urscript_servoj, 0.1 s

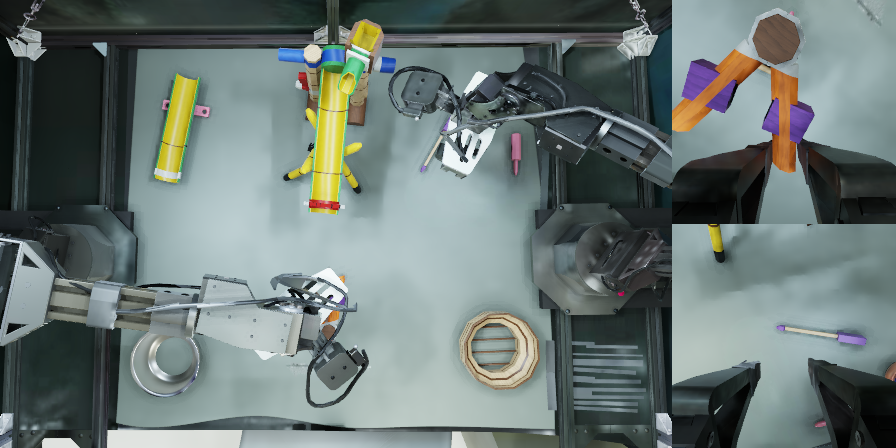R joints -39 -5 24 9 65 -18, 185 -189 134, -4 15 -99, 92 -39 -10, 37. L joints -10 15 -3 1 79 39, -61 56 137, 3 2 -100, -64 77 0, 15. Camera 3 -2 854, 7 0 -100, 0 -100 0
servoj([-0.6887, -0.0824, 0.4190, 0.1493, 1.1273, -0.3118]) # right
rq_move(100) # right
servoj([-0.1718, 0.2684, -0.0478, 0.0202, 1.3709, 0.6864]) # left
rq_move(192) # left

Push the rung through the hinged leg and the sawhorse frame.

servoj([-0.7418, -0.0379, 0.3909, 0.1772, 1.1590, -0.1941]) # right
rq_move(96) # right
rq_move(255) # left
